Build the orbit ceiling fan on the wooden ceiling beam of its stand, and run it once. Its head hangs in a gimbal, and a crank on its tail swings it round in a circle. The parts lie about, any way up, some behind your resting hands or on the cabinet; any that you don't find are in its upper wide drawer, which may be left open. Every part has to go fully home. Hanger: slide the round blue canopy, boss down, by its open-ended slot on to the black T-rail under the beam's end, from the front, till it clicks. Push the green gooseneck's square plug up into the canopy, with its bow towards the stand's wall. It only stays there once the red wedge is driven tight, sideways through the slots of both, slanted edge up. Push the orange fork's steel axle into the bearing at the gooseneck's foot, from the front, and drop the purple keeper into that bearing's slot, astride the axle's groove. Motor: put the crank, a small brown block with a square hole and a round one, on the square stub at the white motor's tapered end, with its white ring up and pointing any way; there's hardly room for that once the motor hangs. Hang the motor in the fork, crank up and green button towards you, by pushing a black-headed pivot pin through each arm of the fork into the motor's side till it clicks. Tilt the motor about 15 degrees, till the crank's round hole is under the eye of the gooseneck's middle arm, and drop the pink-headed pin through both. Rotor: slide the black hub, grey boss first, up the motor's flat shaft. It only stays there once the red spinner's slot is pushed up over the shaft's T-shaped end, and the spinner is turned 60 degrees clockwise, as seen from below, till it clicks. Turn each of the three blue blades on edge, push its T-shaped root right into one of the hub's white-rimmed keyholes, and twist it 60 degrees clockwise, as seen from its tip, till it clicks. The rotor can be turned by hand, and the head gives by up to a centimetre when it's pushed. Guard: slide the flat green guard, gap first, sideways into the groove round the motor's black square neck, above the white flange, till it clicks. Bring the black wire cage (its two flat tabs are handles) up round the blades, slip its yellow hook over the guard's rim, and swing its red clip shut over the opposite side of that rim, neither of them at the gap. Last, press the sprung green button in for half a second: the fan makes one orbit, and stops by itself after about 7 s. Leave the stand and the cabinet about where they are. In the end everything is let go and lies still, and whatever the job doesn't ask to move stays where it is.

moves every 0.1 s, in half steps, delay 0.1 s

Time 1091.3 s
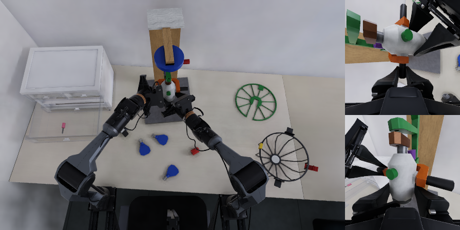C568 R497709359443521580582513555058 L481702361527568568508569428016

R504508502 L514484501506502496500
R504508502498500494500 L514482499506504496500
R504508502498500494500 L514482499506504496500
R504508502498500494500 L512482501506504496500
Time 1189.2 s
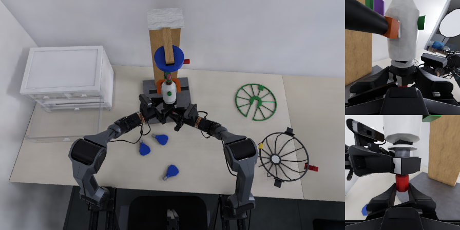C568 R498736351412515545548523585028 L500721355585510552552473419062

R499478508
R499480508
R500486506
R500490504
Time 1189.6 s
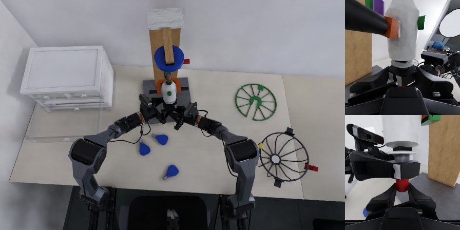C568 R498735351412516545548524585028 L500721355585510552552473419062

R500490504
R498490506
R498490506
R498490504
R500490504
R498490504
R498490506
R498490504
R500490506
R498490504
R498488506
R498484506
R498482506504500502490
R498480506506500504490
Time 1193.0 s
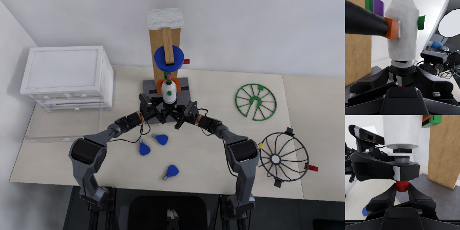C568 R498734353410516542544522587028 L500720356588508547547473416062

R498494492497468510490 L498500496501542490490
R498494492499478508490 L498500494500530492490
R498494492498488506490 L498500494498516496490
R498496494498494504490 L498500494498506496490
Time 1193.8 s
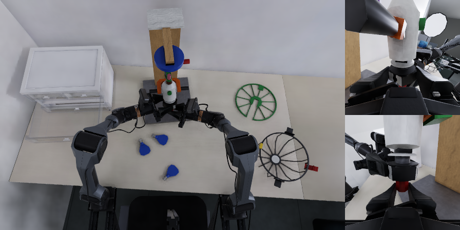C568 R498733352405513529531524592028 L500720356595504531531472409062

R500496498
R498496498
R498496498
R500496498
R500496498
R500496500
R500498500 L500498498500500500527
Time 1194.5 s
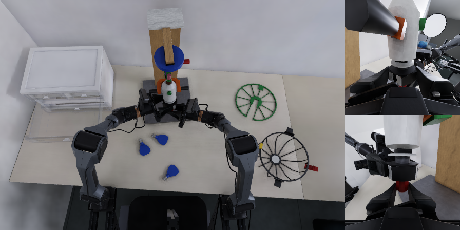C568 R498733352405513529531524592028 L500720355595504531531472409062

R500500500500500500490 L500500500500500500527
L500500500500500500521
L504500498
L506502498
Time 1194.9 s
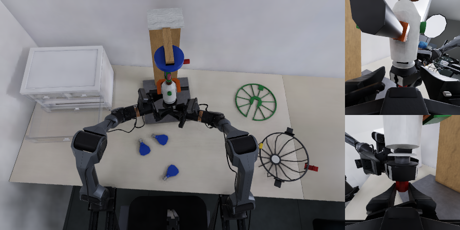C568 R498734352405513528531525592028 L499720356595503531531471409087

L506502498
L508502496500486506500
L510504495499472508500
L508512498497460514500
L502524504493452522500
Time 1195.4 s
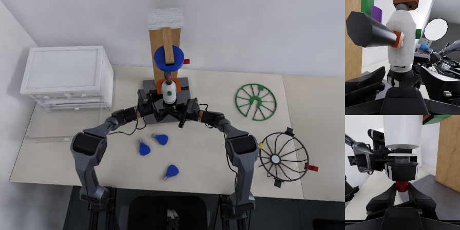C568 R498734352405513528531525592028 L500716355593500537536470411087

L497536510492450527500
L493538510490448529500
L493540508488450529500
L490542505486450529500
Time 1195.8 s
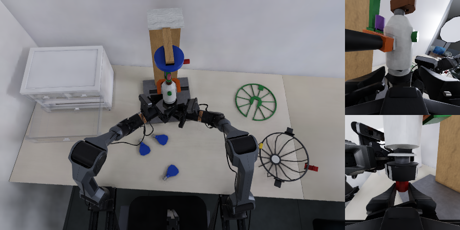C568 R498734352405513528531525592028 L501715356578505562561473425087

L490542501486452529500
L490544497484452527500
L492544493482454527500
L493544490482456527500
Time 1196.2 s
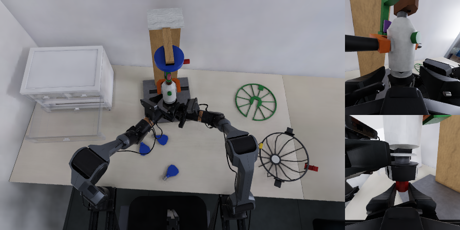C568 R498734352405513528531525592028 L500716357557510582581477446087

L497542488480458525500
L503534486481462523500
L509534485481464521500
L513536485481466521500
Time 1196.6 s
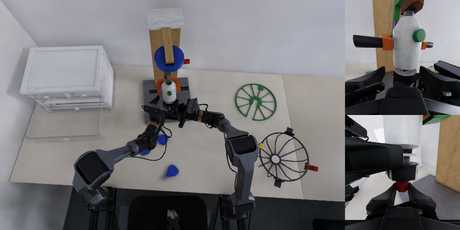C568 R498734352405513528531525592028 L497716358534516593593481470087

L517536485483482517500
L521534485485498511500
L525530484486508507500
L529528484488512505500
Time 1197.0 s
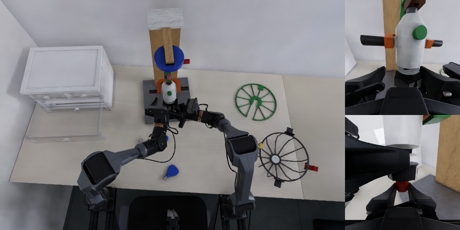C568 R498734352405513528531525592028 L496717358516520597598486486087

L529526486490514507500
L529526486490514505500
L529528486488514505500
L529528486488514505500
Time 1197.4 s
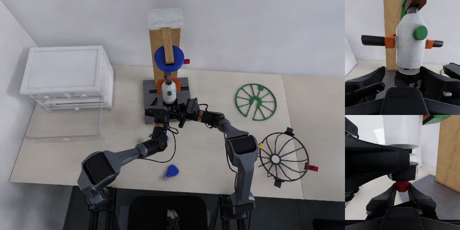C568 R498734352405513528531525592028 L496717357516520597598486487087

L529528486488514507500
L529528486488514507500
L529528486488514505500
L529528486490514505500
L529528486490514505500
L500500500500500500500
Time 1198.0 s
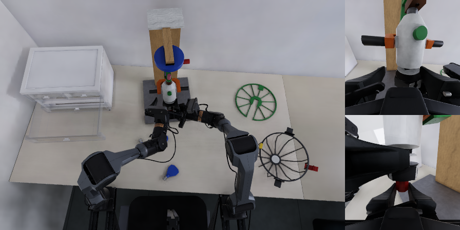C568 R498734352405513528531525592028 L496717357515520597598486487087

hold
L508506498
L512512495494506500500
L512514495494506500500
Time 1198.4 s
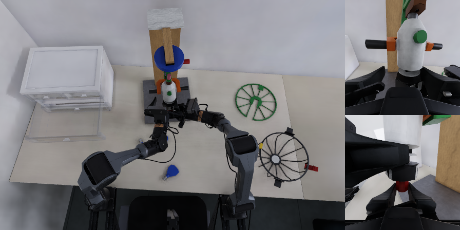C568 R498734352405513528531525592028 L495715358513517598599487489087

L512514497494506500500
L518516493490510501505
L523516491486514501505
L529520488484518503500
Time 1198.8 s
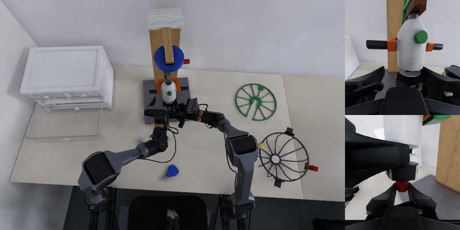C568 R498734352405513528531525592028 L494715358512517598599487490091

L535520484482522503500
L539522482480524505500
L541522481478526505500
L539522482482524505500
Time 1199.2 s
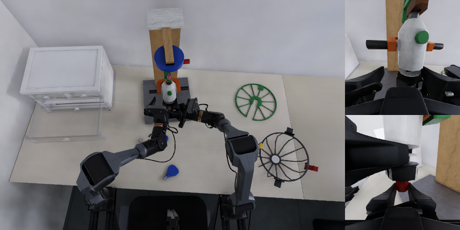C568 R498734352405513528531525592028 L495716357515521596598487488092

L537520482486520503500
L535518484488518503500
L535518484488518503500
L533518484488518503500
L535518484488518503500
L535518484488518503500
L533518484488518503500
L535518484488518503500
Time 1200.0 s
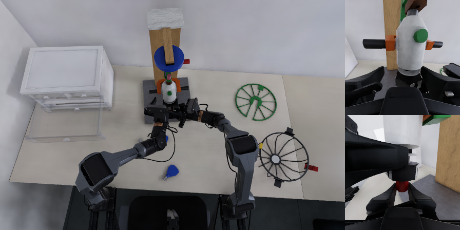C568 R498734352405513528531525592028 L495716357516523596598487487092

L535518484488518503500
L535518484488518503500
L535518484488518503500
L535518484490518503500
L529516484490516501500
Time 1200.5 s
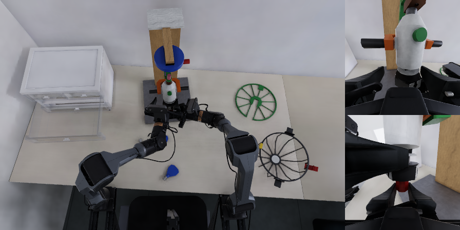C568 R498734352405513528531525592028 L496717357517524596598487486092

L527514486490514501500
L527514486492514500500
L527514486492514500500
L527514486490514501500
L527516486490514503500
L527514486492514502500
L527514486492514500500
L525514486492514500500
L525514486492514500500
L525514486492514500500
L523512489492512500500
L517506491496510500500
L515502491498508500500
L515502491498508500500
L517506491496510500500
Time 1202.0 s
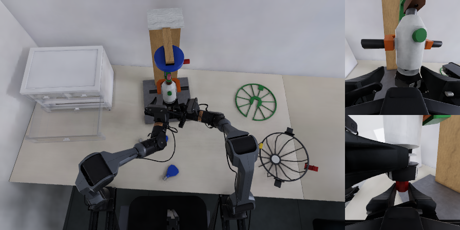C568 R498734352405513528531525592028 L495716357516523596598488486092

L519508491494510500500
L523510489494512500500
L523510489494512500500
L523510489494512500500
L521510489494512500500
L521510489494512500500
L521510489494512500500
L523510489494512500500
L523510489494512500500
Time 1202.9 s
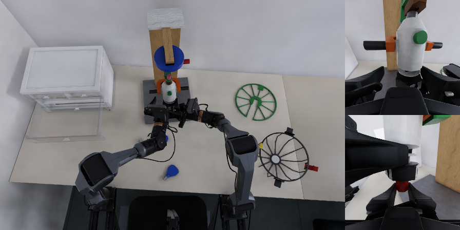C568 R498734352405513528531525592028 L495715357516522596598488486092

L519512491494510500500
L519512491492510500500
L519512491492510500500
L519512491494510502500
L519512491494510500500
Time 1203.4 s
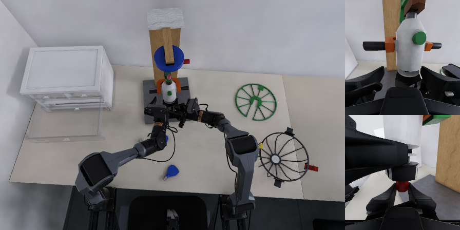C568 R498734352405513528531525592028 L495715357516522596598488486092

L517512491494510500500
L517512491494510502500
L517512491494510500500
L517512491494510500500
L517514491492510500500
L517514491492510502500
L517514489492510502500
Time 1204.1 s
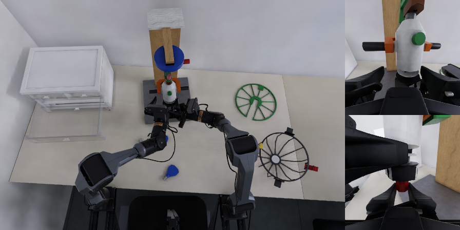C568 R498734352405513528531525592028 L496715357517522596598487486092

L517514489494508502500
L517514491494508500500
L521520489492510500500
L525528486492512502500
L525528486492512502500
L525532486490512503500
L525538486490512505500
L525542486490512505500
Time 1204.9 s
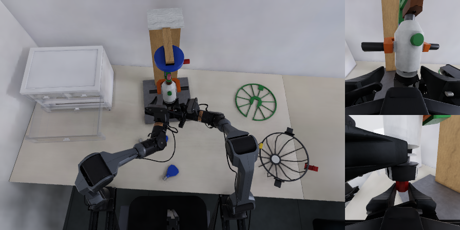C568 R498734352405513528531525592028 L496715357518521596598486485092

L527546486488512505500
L527548486488512505500
L527546484488512505500
L525540484490512505500
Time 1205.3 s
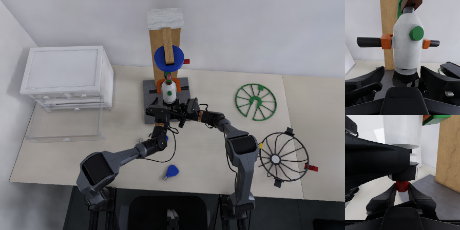C568 R498734352405513528531525592028 L497717357519522596598486484092

L523536487490512505500
L519534487490512505500
L519532487490510505500
L517532487490510505500
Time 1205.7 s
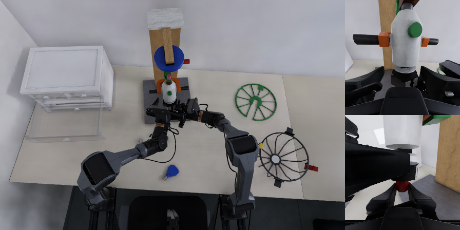C568 R498734352405513528531525592028 L498718357520522595598486483092

L517532487490510505500
L517532487490510505500
L517532489490510505500
L519532489490510505500
L517532489490510505500
L517532489490510505500
L517532489490510505500
L517532489490510505500
L519538487488510507500
L515532489490508505500
L513526489492506504500
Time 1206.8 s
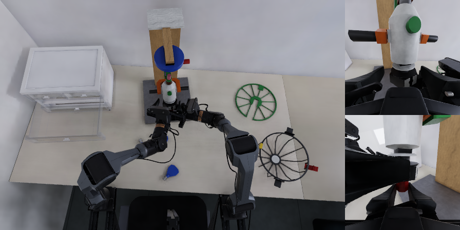C568 R498734352405513528531525592028 L499719356521524595597487482092

L511524489492506504500
L511522491492506504500
L511522491492506504500
L509522491492506502500
L509522491492506502500
